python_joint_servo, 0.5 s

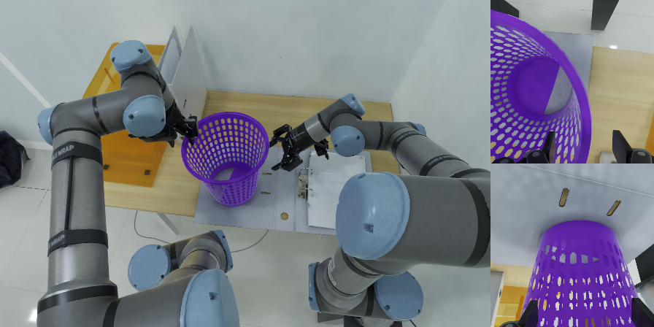R joints 90 -85 122 -109 -43 -295, 389 20 154, -21 73 -65, -96 -28 0, 87. L joints -68 -65 -114 -93 85 196, 338 272 299, 1 -10 -100, -10 99 -10, 56. Camera -112 5 992, 49 10 -87, 10 -99 -5
right.servo_j([1.564, -1.477, 2.136, -1.905, -0.753, -5.146])
right.gripper.move(0.087)
left.servo_j([-1.183, -1.126, -1.996, -1.620, 1.477, 3.419])
left.gripper.move(0.056)

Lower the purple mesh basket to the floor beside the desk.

right.gripper.move(0.088)
left.servo_j([-1.192, -1.125, -2.083, -1.533, 1.477, 3.410])
left.gripper.move(0.035)
